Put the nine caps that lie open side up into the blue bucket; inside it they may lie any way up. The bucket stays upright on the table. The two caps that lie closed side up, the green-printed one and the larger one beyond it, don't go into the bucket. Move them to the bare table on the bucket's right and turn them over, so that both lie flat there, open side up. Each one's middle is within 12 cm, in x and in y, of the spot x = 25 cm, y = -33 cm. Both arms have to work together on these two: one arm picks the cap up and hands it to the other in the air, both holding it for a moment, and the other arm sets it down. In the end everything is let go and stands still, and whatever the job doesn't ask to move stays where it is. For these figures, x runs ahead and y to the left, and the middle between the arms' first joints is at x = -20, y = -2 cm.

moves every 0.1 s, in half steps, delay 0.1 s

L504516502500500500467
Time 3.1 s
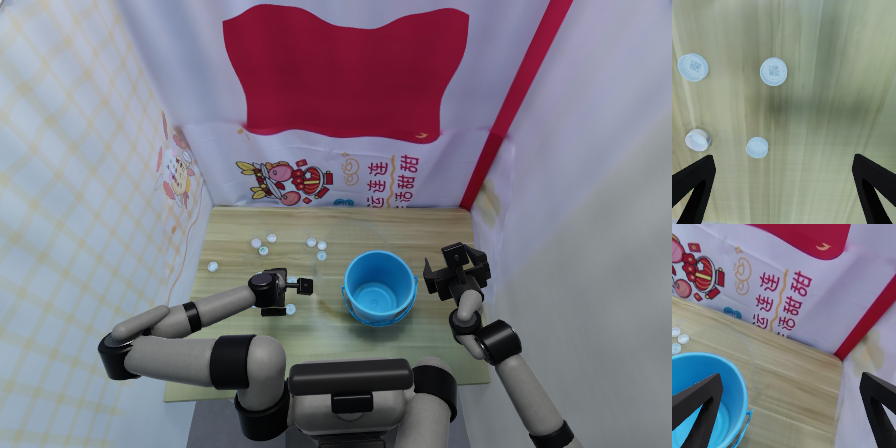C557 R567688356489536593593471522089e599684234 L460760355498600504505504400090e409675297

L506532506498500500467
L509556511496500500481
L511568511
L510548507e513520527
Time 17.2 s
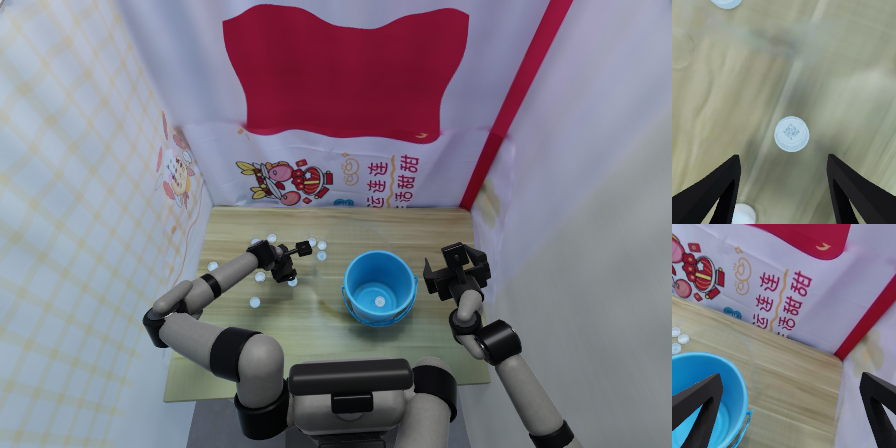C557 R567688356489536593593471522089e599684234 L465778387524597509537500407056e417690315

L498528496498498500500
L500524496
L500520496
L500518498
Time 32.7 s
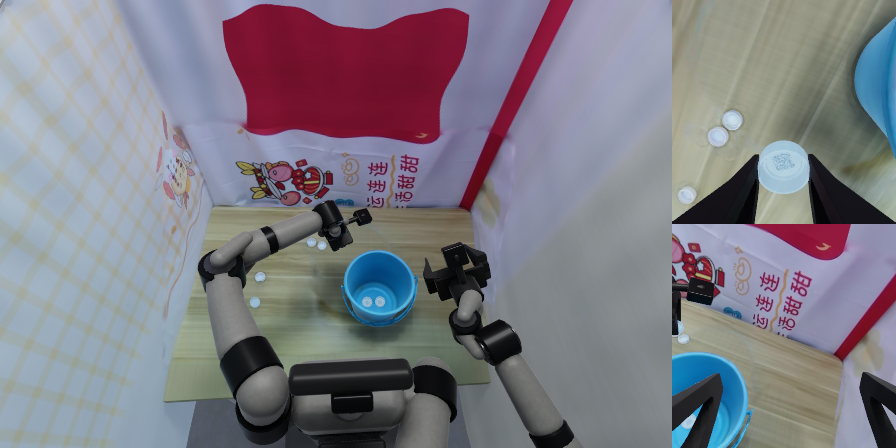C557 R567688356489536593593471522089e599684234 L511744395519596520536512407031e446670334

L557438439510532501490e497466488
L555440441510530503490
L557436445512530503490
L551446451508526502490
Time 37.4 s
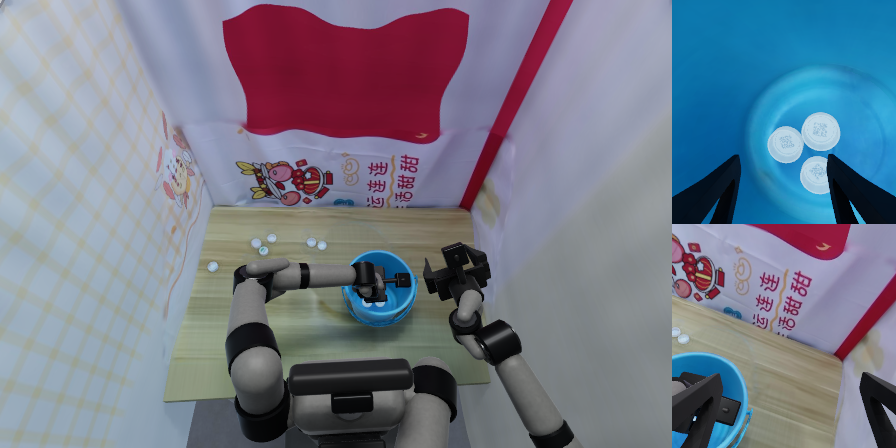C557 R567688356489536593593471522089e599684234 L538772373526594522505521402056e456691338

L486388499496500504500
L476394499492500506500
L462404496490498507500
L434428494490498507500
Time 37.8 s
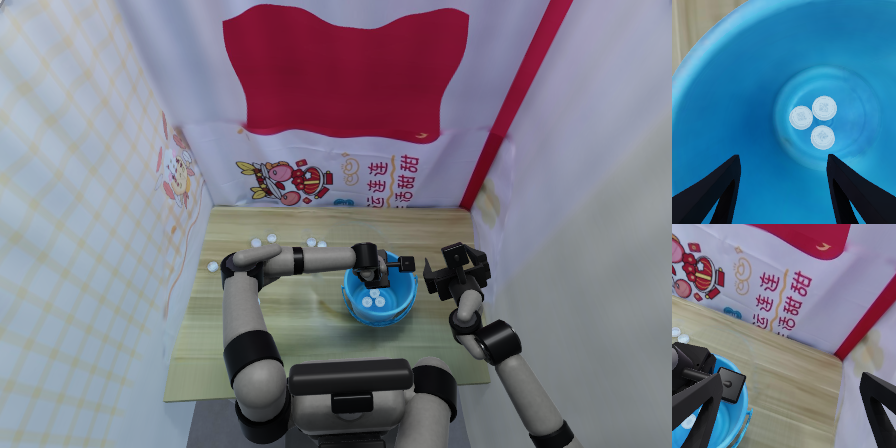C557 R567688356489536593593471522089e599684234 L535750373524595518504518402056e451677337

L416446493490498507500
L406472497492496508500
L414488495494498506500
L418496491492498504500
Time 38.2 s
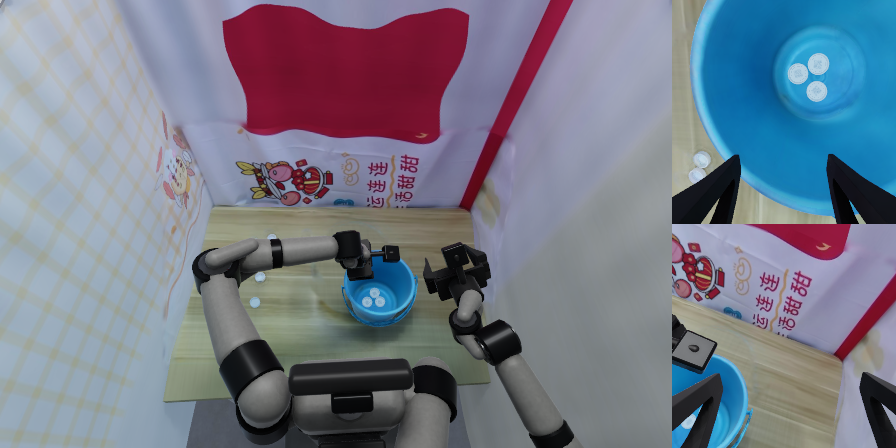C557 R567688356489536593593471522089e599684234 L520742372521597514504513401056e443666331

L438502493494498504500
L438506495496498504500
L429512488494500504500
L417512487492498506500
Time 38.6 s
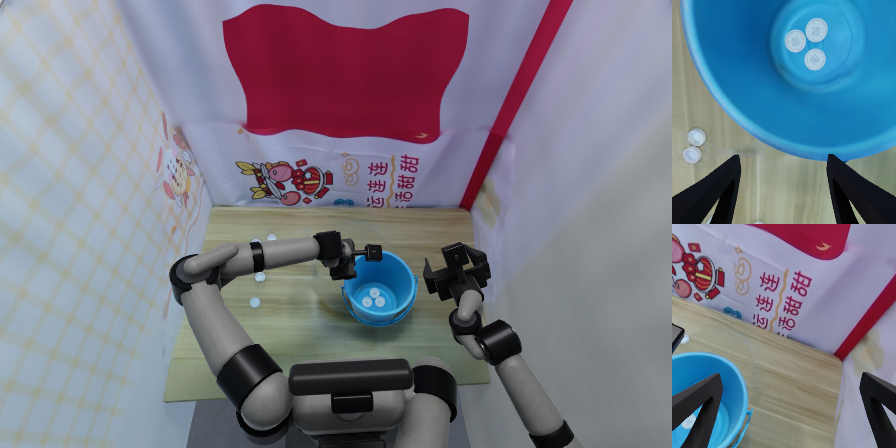C557 R567688356489536593593471522089e599684234 L509743371520597510503509401056e436662325

L436508496494496506500
L442510493494498504500
L435518488494500502500
L415522487492498504500
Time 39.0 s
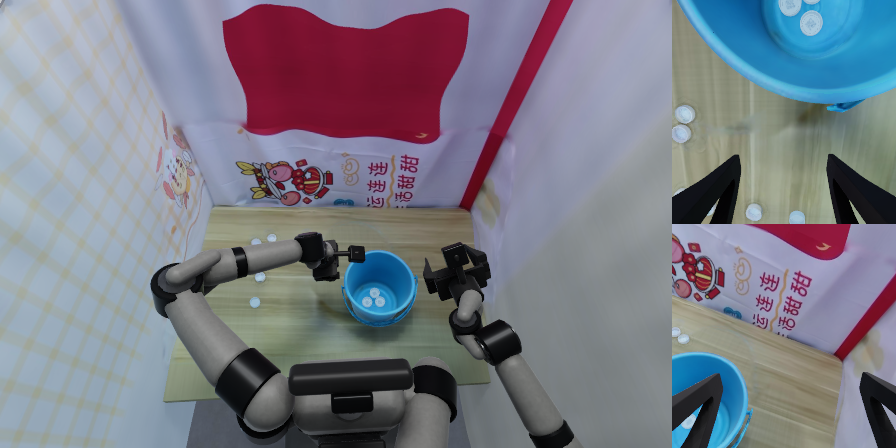C557 R567688356489536593593471522089e599684234 L497744370518598507504507400056e430659318

L436514492494498504500
L444514493494498504500
L434520490494498504500
L419528485492496506500
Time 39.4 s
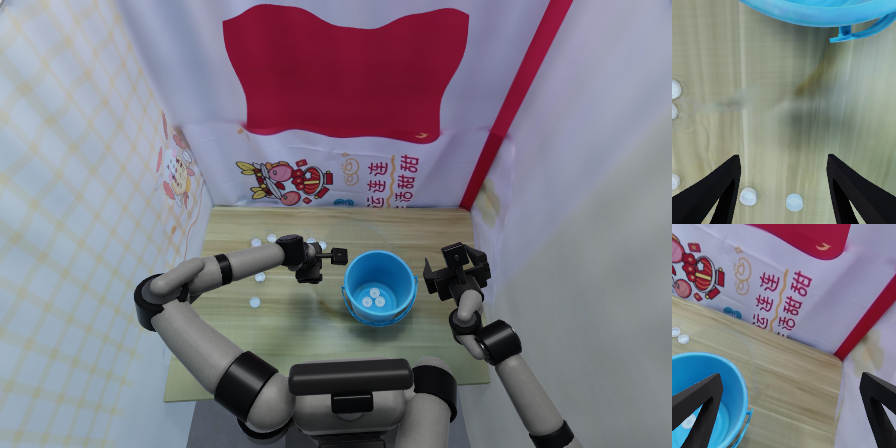C557 R567688356489536593593471522089e599684234 L485747369517599504503503400056e425657312

L436520492494496504500
L444520493
L438528491496500502500
L421538486492496504500
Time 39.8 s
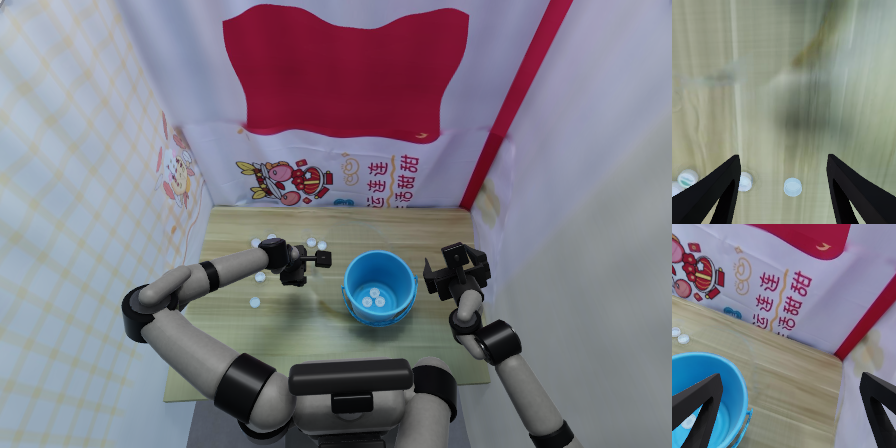C557 R567688356489536593593471522089e599684234 L472752369515599502503502400056e422657307

L443528489494496502500
L447530487
L441536487
L425548484496496502500
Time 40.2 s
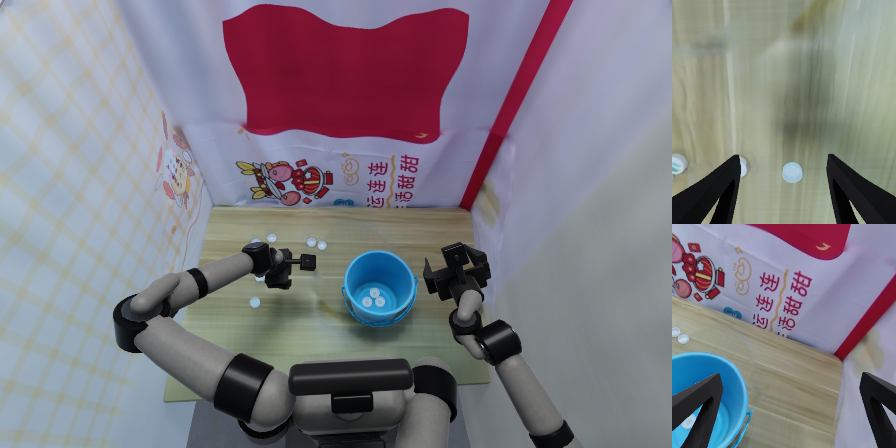C557 R567688356489536593593471522089e599684234 L463756369515599502503502400056e419658304

L445536483494496502500
L455536485
L451544487
L433556484
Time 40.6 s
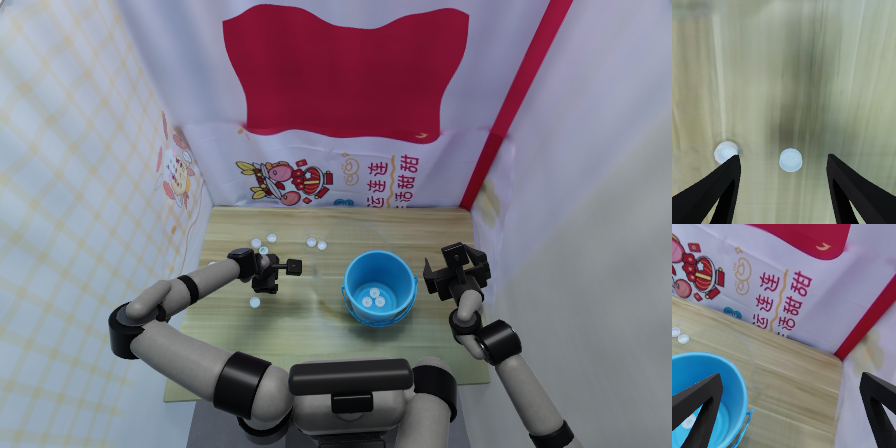C557 R567688356489536593593471522089e599684234 L453763369515599501504501400056e417661302

L449544481
L459544486
L462548492
L455554489
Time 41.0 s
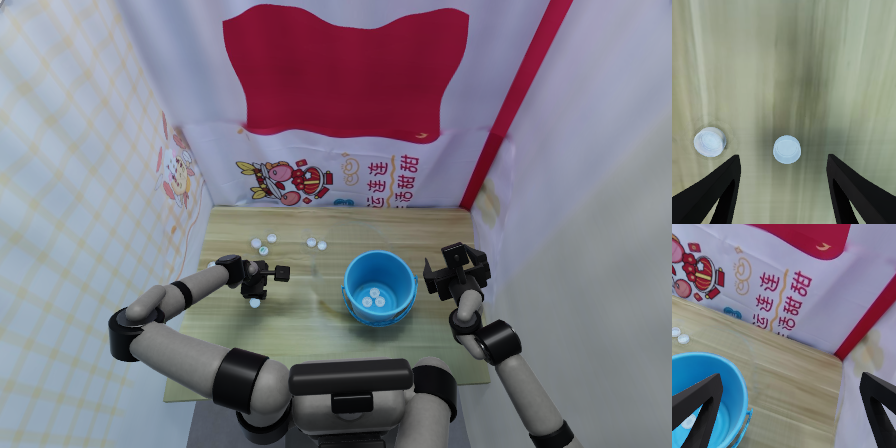C557 R567688356489536593593471522089e599684234 L444772367514599500505500400056e416664302

L469546488
L480528491
L484524493
L486524493
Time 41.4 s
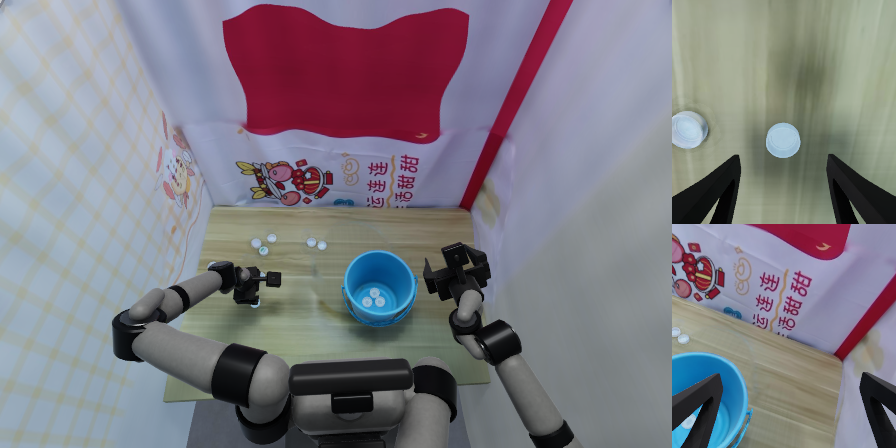C557 R567688356489536593593471522089e599684234 L438779366514599500505499400056e415668303

L484526493
L492522494
L494518496
L494516496
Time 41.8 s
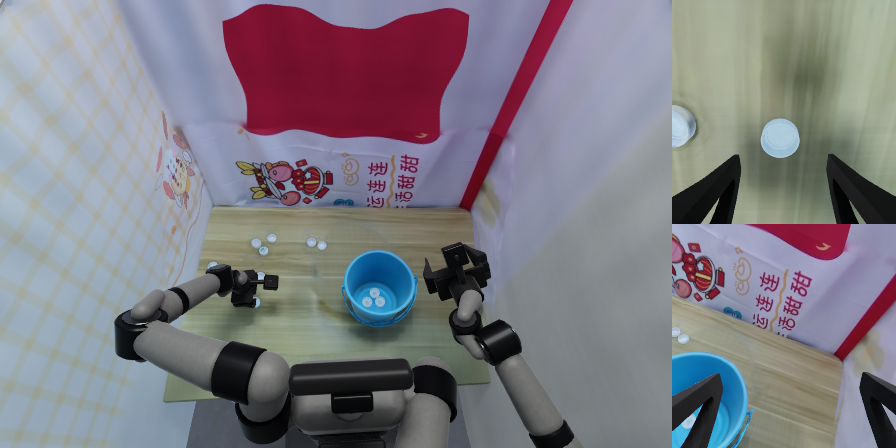C557 R567688356489536593593471522089e599684234 L436783365514599499506498400056e415670304

L494514496
L494512498
L494512498
L496510500
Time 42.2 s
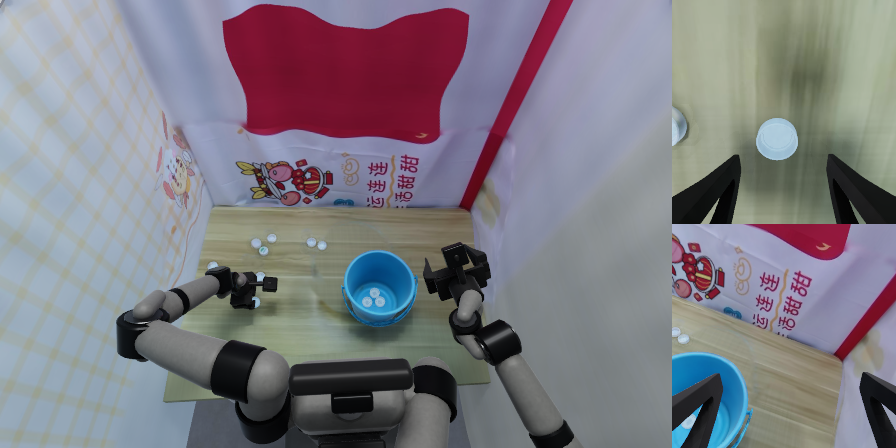C557 R567688356489536593593471522089e599684234 L435785365514599499506498400056e415671304

L500506500
hold
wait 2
L504518504
L507534510
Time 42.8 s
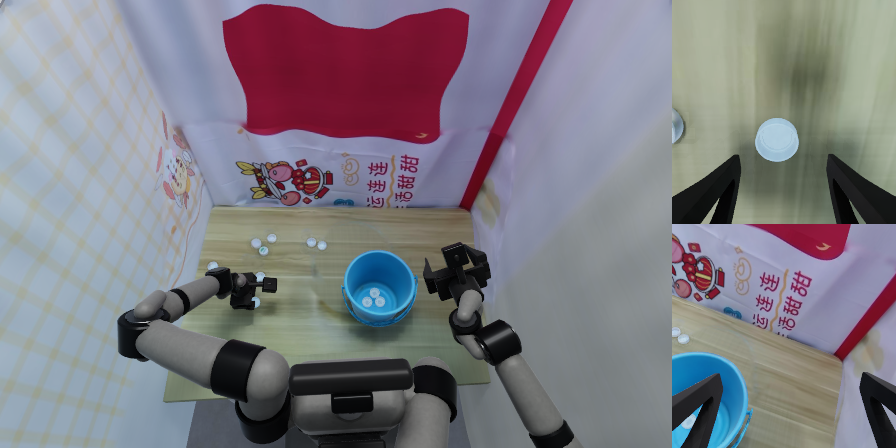C557 R567688356489536593593471522089e599684234 L435786365514599499506499400056e415672305

L510536505
L508526498
L502516500500500500492
L498512502502500500492
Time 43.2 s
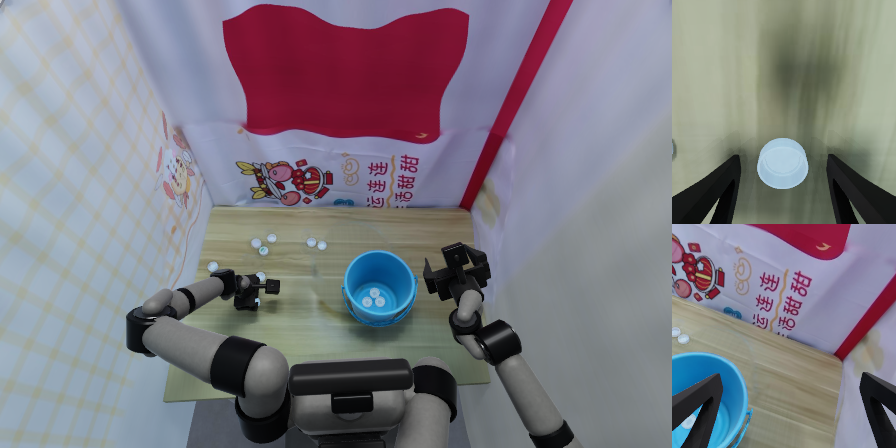C557 R567688356489536593593471522089e599684234 L436792366514599499506498400053e415676308

L500508500500500500488
L500506498500500500493
L500502500500500500476
L500502500500500500480
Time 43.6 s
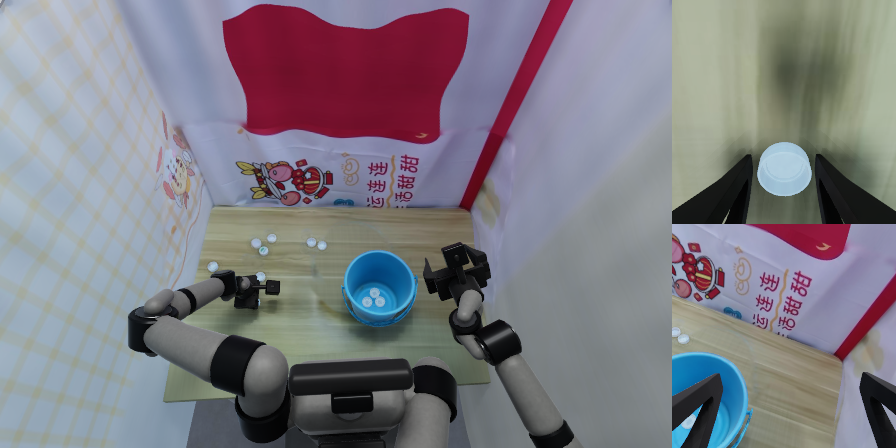C557 R567688356489536593593471522089e599684234 L437793366514599499505499400031e416677308

L500500500500500500490
L500500500500500500490
L500500500500500500490
L502480498
L502460498
L526436497498500500490
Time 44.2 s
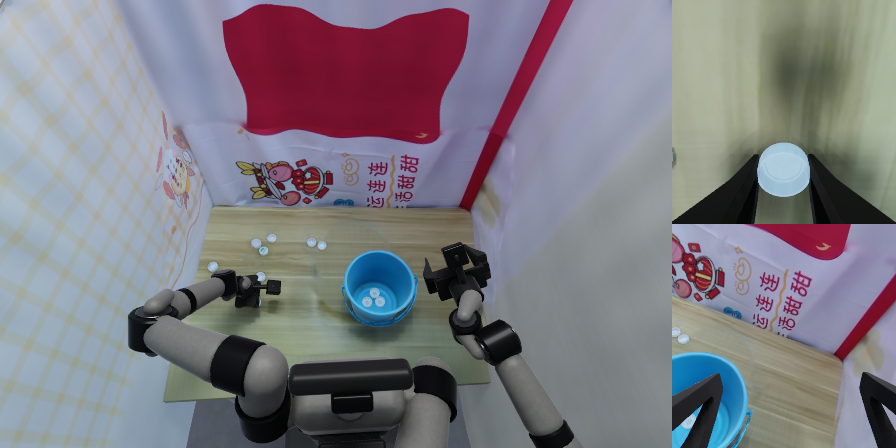C557 R567688356489536593593471522089e599684234 L439789368515599501503501400031e416675308

L533428492494498500490
L565426486490502495490
L579428484490502497490
L589430483490502497490
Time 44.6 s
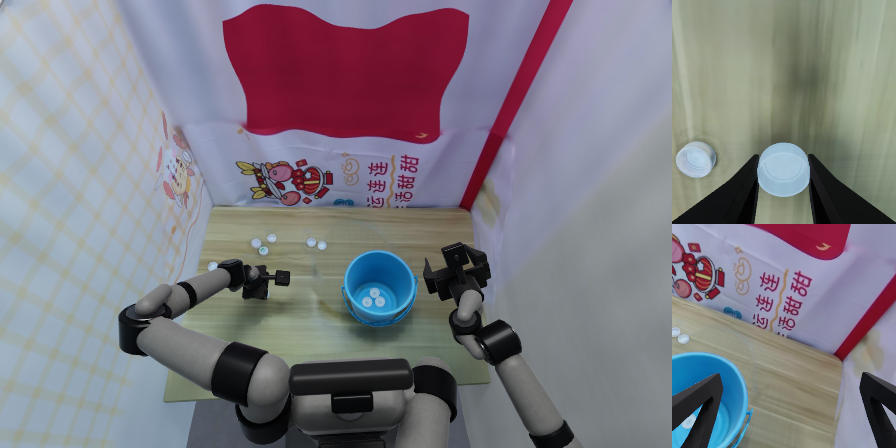C557 R567688356489536593593471522089e599684234 L450774367516599498503497400031e417667306

L593434483490502497490
L597434485490502495490
L599434487492502496490
L601432492492504496490
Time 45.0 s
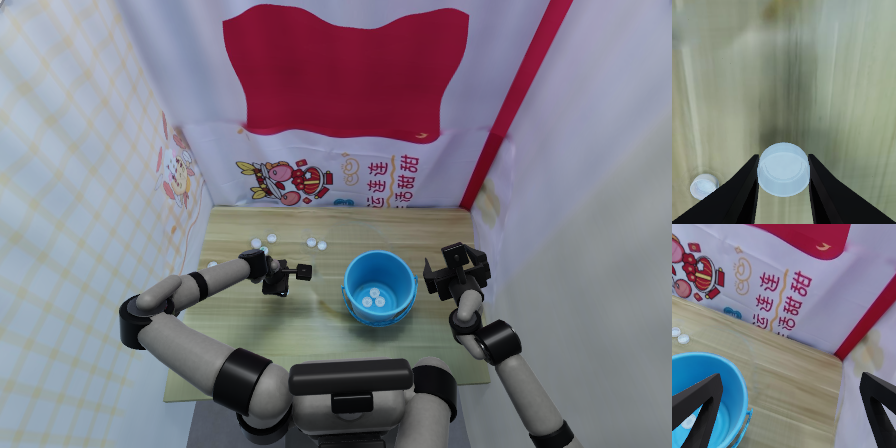C557 R567688356489536593593471522089e599684234 L469762365518598492502492400031e421661308

L601434486490504495490
L601436486490504495490
L601436484490504497490
L601436484490504497490
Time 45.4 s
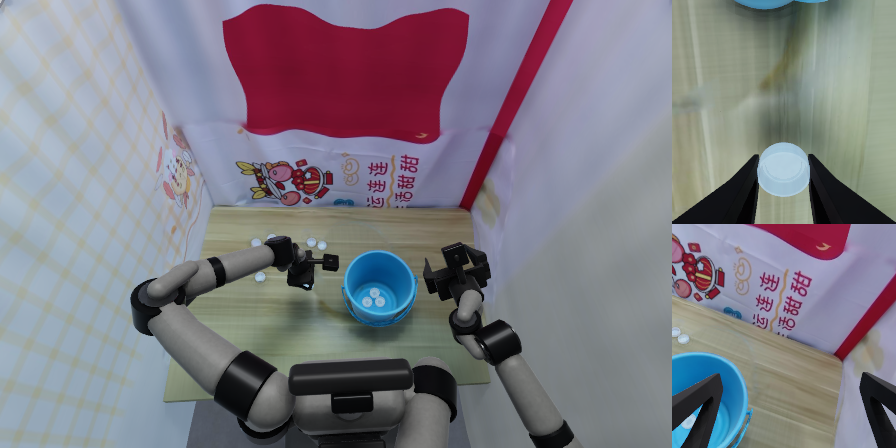C557 R567688356489536593593471522089e599684234 L489748364521597487500487401031e427658314

L601438482492506496490
L601438482490504495490
L601438482490504497490
L599438485490504497490
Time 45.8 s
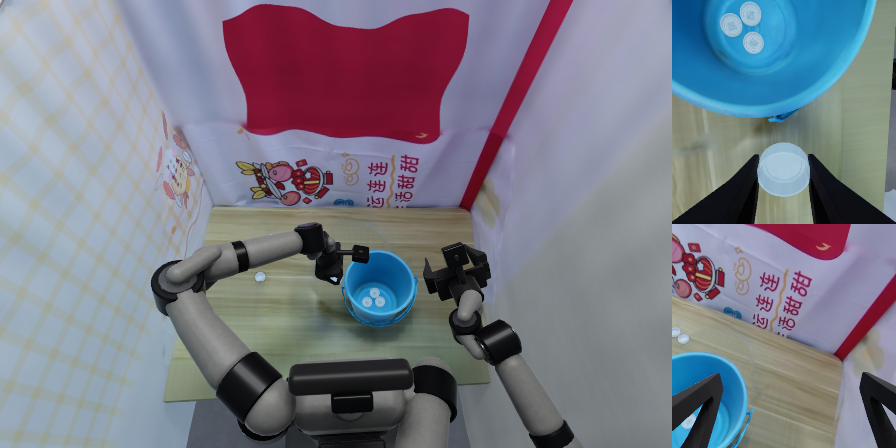C557 R567688356489536593593471522089e599684234 L512734362524596482497483402031e438655322

L597440483490504497490
L583450483492504498490
L573456484492504498490
L537478486494502500490
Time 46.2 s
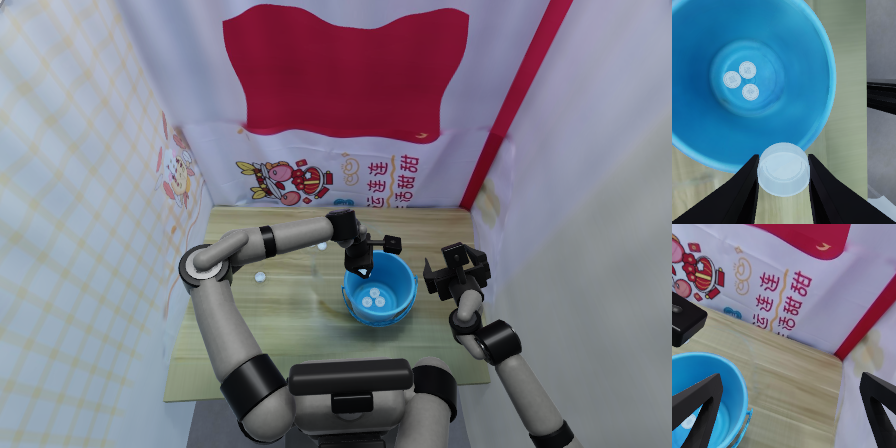C557 R567688356489536593593471522089e599684234 L527725361525594479494480402031e446653327

L511492491
L497502490
L496502494
L496502494
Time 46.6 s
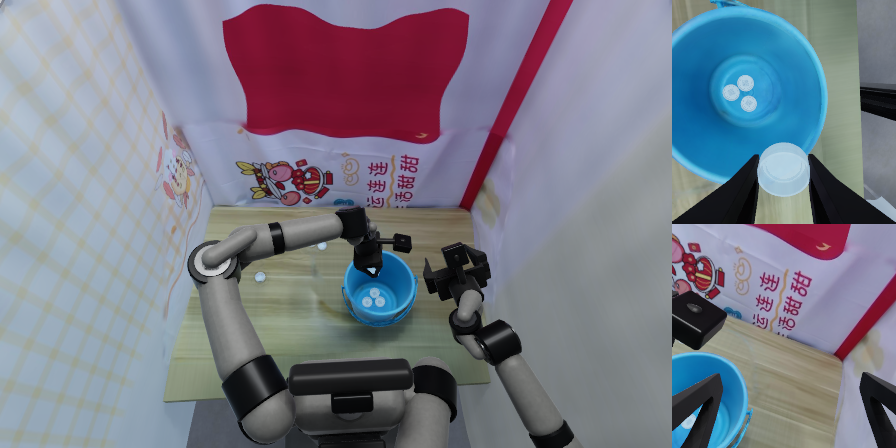C557 R567688356489536593593471522089e599684234 L529723361525594479493480402031e449653328

L494502494
L496502494
L498500496
hold
